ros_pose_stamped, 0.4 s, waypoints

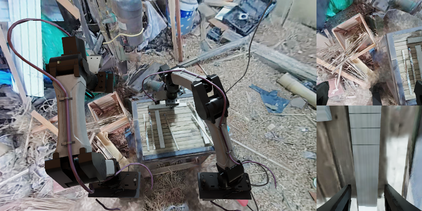R 391 -15 16, -1 1 -100, 99 11 0, 34. L 279 271 315, 46 -1 -89, -1 -100 0, 90. Camera -152 38 869, 53 1 -85, 1 -100 -1
right_pose: {position: {x: 0.3906, y: -0.0147, z: 0.0160}, orientation: {x: -0.667, y: -0.745, z: -0.003, w: 0.006}}
right_gripper: {position: 0.0344}
left_pose: {position: {x: 0.2790, y: 0.2705, z: 0.3153}, orientation: {x: 0.971, y: -0.004, z: 0.238, w: 0.002}}
left_gripper: {position: 0.0896}

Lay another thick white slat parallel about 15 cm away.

right_pose: {position: {x: 0.3905, y: -0.0147, z: 0.0156}, orientation: {x: -0.667, y: -0.745, z: -0.003, w: 0.006}}
right_gripper: {position: 0.0089}
left_pose: {position: {x: 0.2790, y: 0.2705, z: 0.3153}, orientation: {x: 0.971, y: -0.003, z: 0.238, w: 0.002}}
